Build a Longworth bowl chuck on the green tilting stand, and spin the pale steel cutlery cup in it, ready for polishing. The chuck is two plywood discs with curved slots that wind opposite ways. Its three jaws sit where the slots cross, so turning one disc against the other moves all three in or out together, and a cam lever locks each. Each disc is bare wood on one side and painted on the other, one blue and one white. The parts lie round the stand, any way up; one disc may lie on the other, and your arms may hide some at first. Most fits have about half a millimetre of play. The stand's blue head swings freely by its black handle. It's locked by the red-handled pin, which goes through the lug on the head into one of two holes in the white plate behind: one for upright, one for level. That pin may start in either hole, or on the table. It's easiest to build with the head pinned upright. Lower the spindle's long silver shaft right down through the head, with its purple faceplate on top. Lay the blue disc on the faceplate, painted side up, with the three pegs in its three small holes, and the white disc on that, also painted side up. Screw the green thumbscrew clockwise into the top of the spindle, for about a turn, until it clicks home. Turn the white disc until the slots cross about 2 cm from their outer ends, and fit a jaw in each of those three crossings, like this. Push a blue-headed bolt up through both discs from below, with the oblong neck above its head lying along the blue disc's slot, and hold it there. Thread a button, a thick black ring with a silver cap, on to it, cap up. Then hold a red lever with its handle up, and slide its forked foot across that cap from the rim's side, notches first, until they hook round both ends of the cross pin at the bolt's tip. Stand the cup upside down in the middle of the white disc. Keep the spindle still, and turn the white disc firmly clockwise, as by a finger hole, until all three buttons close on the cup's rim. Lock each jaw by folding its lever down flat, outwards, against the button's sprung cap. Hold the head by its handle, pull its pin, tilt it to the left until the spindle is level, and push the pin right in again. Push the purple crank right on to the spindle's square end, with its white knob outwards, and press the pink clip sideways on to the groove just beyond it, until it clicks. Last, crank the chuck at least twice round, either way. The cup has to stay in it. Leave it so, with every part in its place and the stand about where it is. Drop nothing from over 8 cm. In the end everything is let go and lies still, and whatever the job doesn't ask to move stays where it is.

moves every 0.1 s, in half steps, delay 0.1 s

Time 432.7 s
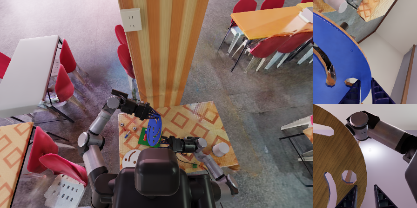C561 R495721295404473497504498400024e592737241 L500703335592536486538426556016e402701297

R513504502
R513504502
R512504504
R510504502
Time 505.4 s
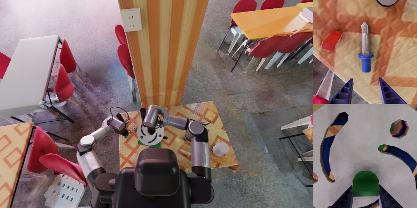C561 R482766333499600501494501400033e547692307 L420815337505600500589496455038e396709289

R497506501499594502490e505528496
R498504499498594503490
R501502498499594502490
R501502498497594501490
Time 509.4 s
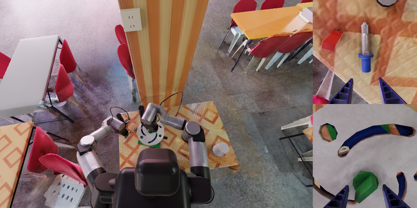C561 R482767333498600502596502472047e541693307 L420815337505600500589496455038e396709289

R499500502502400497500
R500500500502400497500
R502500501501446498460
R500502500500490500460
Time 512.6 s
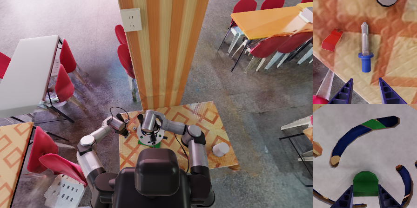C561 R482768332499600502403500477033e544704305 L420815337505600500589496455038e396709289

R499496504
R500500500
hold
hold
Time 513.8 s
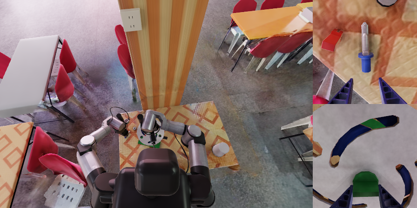C561 R482768332499600503403500478045e544704305 L420815337505600500589496455038e396709289

hold
hold
hold
hold
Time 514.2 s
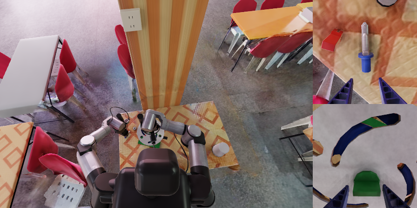C561 R482768333500600502402501478047e544704305 L420815337505600500589496455038e396709289

R499500502
R499500504
R499498504
R498498503500454500500
R497500501501410498500
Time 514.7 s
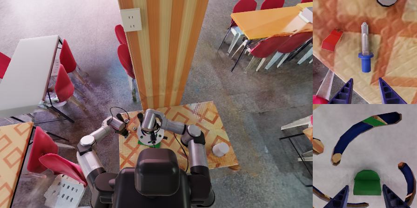C561 R481767333500600502407500462047e544703305 L420815337505600500589496455038e396709289

R503500502502402497500
R502500501499400497500e510472507
R502500504499400497500e505472506
R505500506502402497500
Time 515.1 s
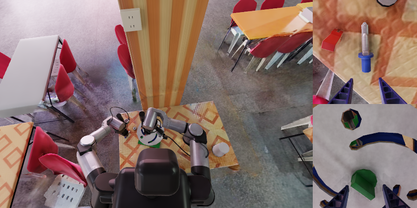C561 R481767333500600502461502408047e546699306 L420815337505600500589496455038e396709289

R502502501502400497500
R501500503502400497500
R501500503501402496500
R499500502501402496500
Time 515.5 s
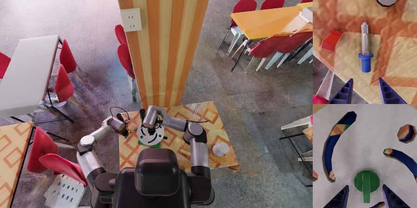C561 R482767333500600504537503407047e544696307 L420815337505600500589496455038e396709289

R499502502499402497500
R499502502499402497500
R502500501501400496500
R500500500502400497500
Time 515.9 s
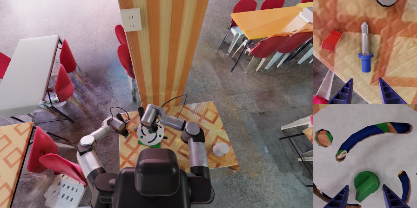C561 R482767334500600504592502461047e541694307 L420815337505600500589496455038e396709289

R500500500499400497500
R500502500501400496500
R502500501501446498460
R500500500500490500460
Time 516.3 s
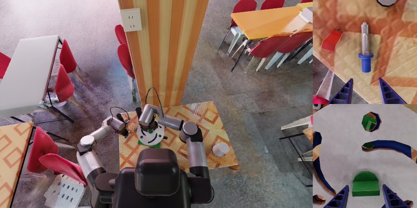C561 R481767333499600504597500523034e538693307 L420815337505600500589496455038e396709289

R500500500500500500467
R500500500500500500467
R500500500500500500467
hold
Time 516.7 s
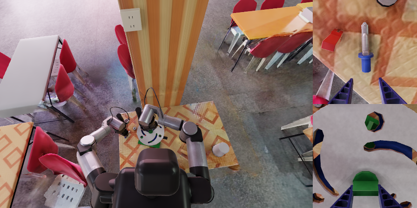C561 R481767333499600504597500523033e539693307 L420815337505600500589496455038e396709289

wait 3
R502500501500540500490
R500504500501578503490
R500508500499586504490
R500506500499586504490
R500504500499588504490
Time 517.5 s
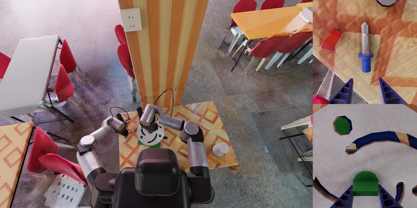C561 R482768333500600504592502460033e541694307 L420815337505600500589496455038e396709289

R500504500499586504490
R499502502501586506490
R497500501501586506490
R497500501501586506490
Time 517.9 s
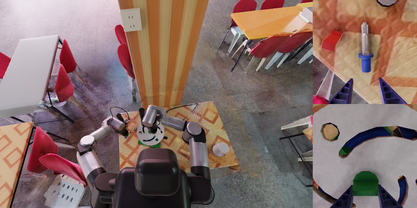C561 R482768333500600504546503411033e544696307 L420815337505600500589496455038e396709289

R496500502501586506490
R498500503501584506490
R498500503501586506490
R498500503501548503490
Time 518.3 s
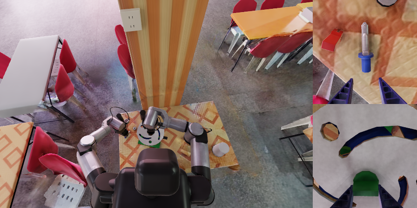C561 R482768333500600503481503402034e547698307 L420815337505600500589496455038e396709289

R498498503502508501490
R499496504
R499498504
R500500500
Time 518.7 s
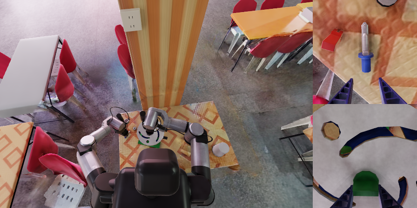C561 R482768333500600503477503403034e547698306 L420815337505600500589496455038e396709289

hold
hold
hold
hold
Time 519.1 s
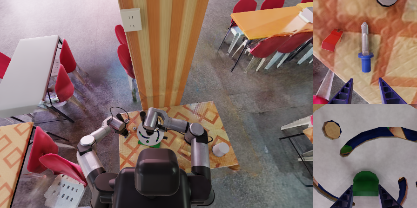C561 R482768333500600504477504403034e547698306 L420815337505600500589496455038e396709289

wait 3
R499500502499526502490
R499500502499550502490
R500500500499554502490
R500500500501556503490
R500500500502532501490
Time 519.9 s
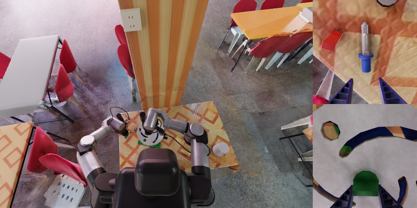C561 R482768333499600503440502420034e547699306 L420815337505600500589496455038e396709289

hold
hold
hold
R500500500500500500516 L501512498503500502500
R499500502500500500516 L502522497
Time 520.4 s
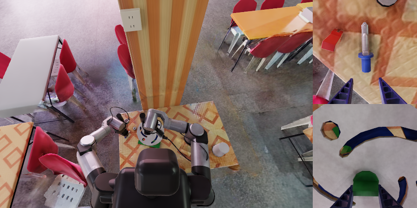C561 R482768333499600504438503422035e547700306 L419816338504600502589497455038e396710289

R500500500500500500513 L504526491502500501500
R499488497 L502522497
R501476496e503470507 L502518497
R501470496e503464507 L501518498
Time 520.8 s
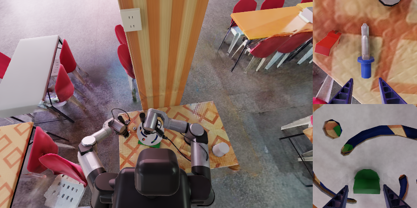C561 R482765333499600504437502422048e547698306 L420820337504600503590498455038e397712289

R504472498 L499518497
R502476494 L499516497
R504476491498498499500 L501518498
R507476486 L502522501
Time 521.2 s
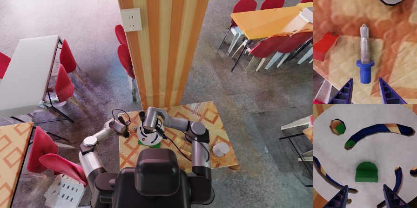C561 R482760332499600504438503422048e548693307 L420823337504600503589498455038e398714289

R509476484498498499500e508466503 L500524500
R505480486e506464502 L501520498
R510490485498496496506 L501512498
R517498475496494495506 L501508498
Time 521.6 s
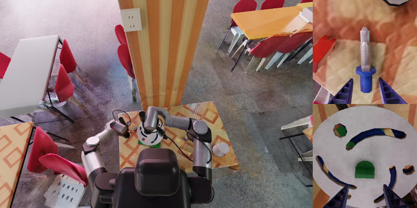C561 R484756330500600504439503421051e550688308 L420827337503600503589498455038e400716289

R519498472498494496500 L501506498
R517500475498496496500 L501506498
R515504474496496495500e510480500 L501504498502502501462
R517508473496496495500e510476500 L501502498502500501462
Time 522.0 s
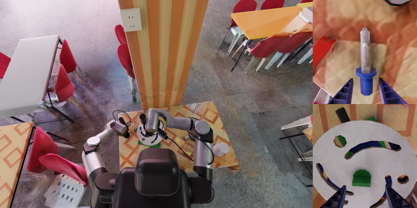C561 R487756325503600502442503419054e552687307 L420828337503600504589499455023e401717289

R519508476499494494500 L501500498500500500478
R519508472496494495500 L500500500500500500485
R519508472496496495500 L500500500500500500485
R514508480 L500500500500500500485
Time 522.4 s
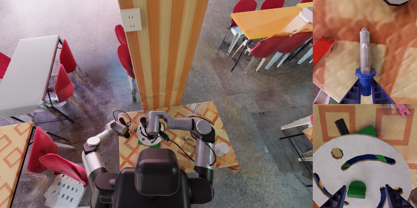C561 R490757320506600502445505417054e554684307 L420828337503600504589499455016e400716289

R514508480497496498500 L500488500
R516510477496494495500e508484498 L500476500
R518514474496494495500e506482499 L502472501
R517512475499494494500 L503472499
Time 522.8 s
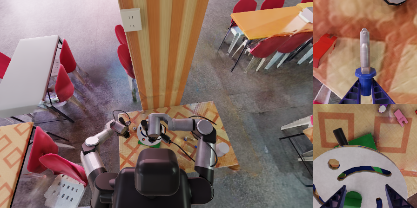C561 R493758317508600501448505415054e556684307 L420824337503600503590499456016e398714289

R519512472496496495500 L502472501
R518512474496494495500 L502470501
R519512476496494495500 L503472502
R517514475496494495500 L503484502
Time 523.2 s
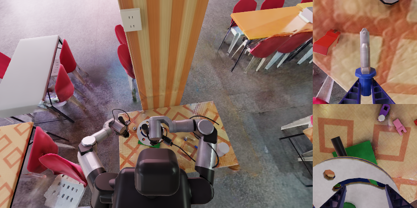C561 R496760312511599500451505413054e557683307 L420819337503600503589499455016e396711289

R520514475497496493500 L503494502
R520516475497496493500e501492498
R519516476496494495500e503492499
R519514476496494495500
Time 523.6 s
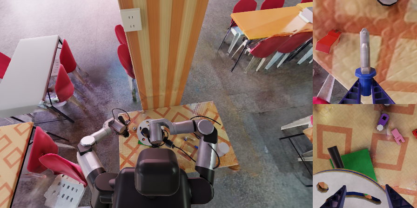C561 R499763308514599499454506411054e557683307 L420818337503600504589499455016e395710289

R517514475496494495500
R518516474496494495500
R511512484
R511512484498498496500
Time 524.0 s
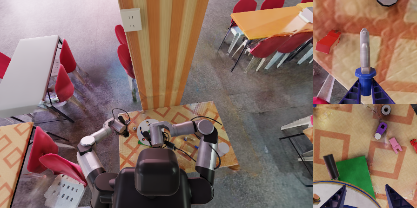C561 R502766304517599498458505410054e558683307 L420818337503600504589499455016e395710289

R514516480497496493500
R517520475496494492500
R516520477496494495500
R518518478496494495500
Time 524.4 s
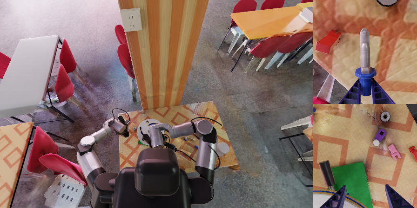C561 R504769301520598498461506408054e557685307 L420818337503600504589499455016e395710289

R517518475496494495500e494498501
R516520477497494493500e493498500
R510512485498496496500
R510512485498496496500
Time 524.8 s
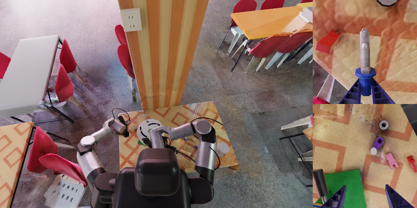C561 R507772297523597497465506407054e557686307 L420818337503600504589499455016e395710289

R513518482496496495500
R515522479496494495500
R515522479497494493500
R516522477496494492500
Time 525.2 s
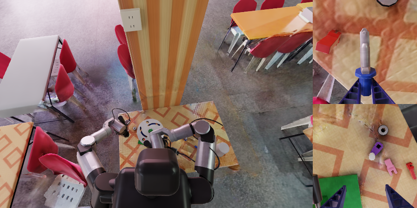C561 R509776294526596497468506406054e556687307 L420818337503600504589499455016e395710289

R515522479496494495500
R516522480496494495500
R511514484496496495500
R509516487498496496500
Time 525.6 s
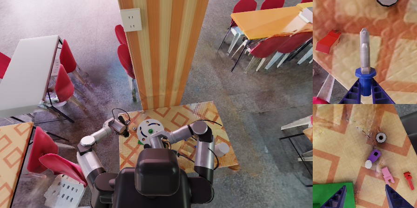C561 R511779291529596497471505404054e555690307 L420818337503600504589499455016e395710289

R510520485498494496500
R514524480495494494500
R512524479495494494500
R513526482497496493500
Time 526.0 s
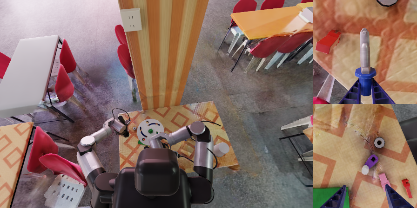C561 R513784288533594497476505403054e553693307 L420818337503600504589499455016e395710289

R513526482497494493500
R514524483496494495500
R511514488
R508516488498498496500
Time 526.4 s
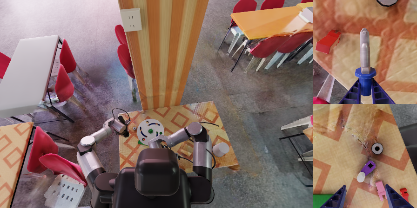C561 R515788286535594497478505402054e551696307 L420818337503600504589499455016e395710289

R507522486496496495500
R511526484496494495500
R512526486497494493500
R511528484497494493500
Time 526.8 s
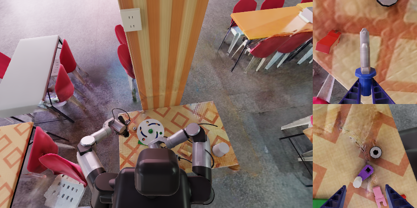C561 R516793284538592497482504402054e549699306 L420818337503600504589499455016e395710289

R512528486496494495500
R513526485496494495500
R507516490
R507516490496498495500
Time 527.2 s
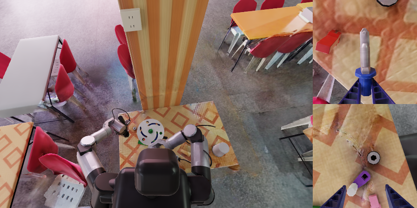C561 R518797282541591497486503401054e547702306 L420818337503600504589499455016e395710289

R508524491496496495500
R509528487496494495500
R509528487496494495500e498536489
R508528488496496495500e499538487
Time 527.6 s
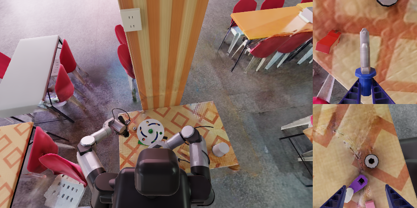C561 R519802281543590498490502401054e545706304 L420818337503600504589499455016e395710289

R507526486496498495500
R507524490499496494500
R508518491498496496500
R506516495498496496500
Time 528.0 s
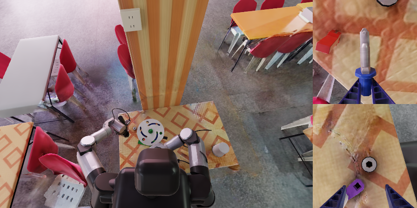C561 R519807279546589498492502400054e544712302 L420818337503600504589499455016e395710289

R505518496e502526490
R505518493498496496500e504530488
R503516492
R501514496
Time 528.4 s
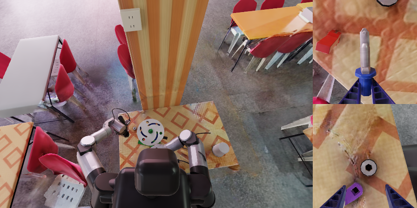C561 R520811279547588498494501400054e544715301 L420818337503600504589499455016e395710289

R503512495497498498500
R505512493
R503512495
R503510495498498496500e502520490
